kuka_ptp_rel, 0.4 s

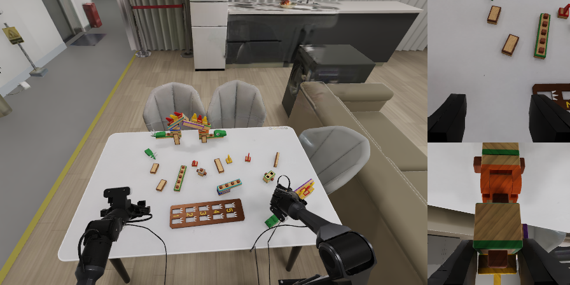R joints 15 90 -47 -57 54 -69, 319 -360 127, 36 -61 -71, 86 51 -1, 31. L joints 3 55 -46 -1 43 1, 270 302 234, 68 3 -73, 3 -100 -1, 52. Camera -68 23 907, 69 -3 -72, -5 -100 0

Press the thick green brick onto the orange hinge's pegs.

R: PTP_REL {A1 -0.03, A2 -0.13, A3 -0.03, A4 0.06, A5 0.08, A6 -0.16}
R: GRIP(0.1)
L: GRIP(52.0)
